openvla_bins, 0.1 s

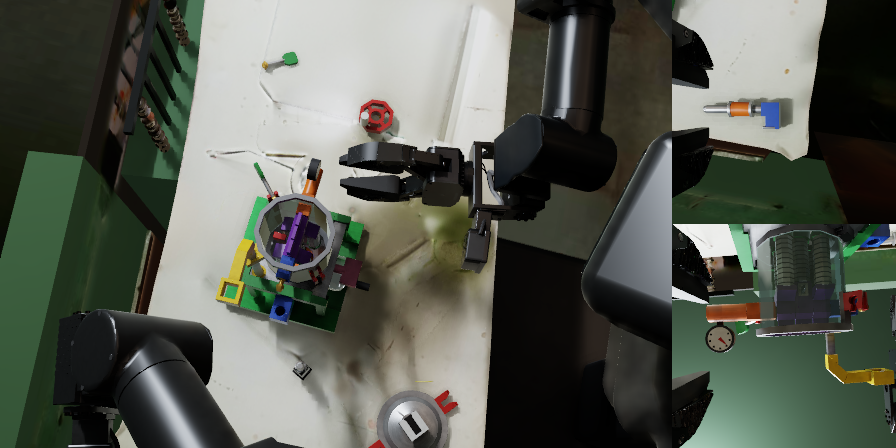R 8 -71 973, -100 -5 4, -2 -35 -94, 62. L -259 212 965, 0 29 96, -100 1 0, 36. Camera 1105, 0 -30 -96

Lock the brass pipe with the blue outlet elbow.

128 128 128 128 128 128 195 127 130 133 127 126 127 129
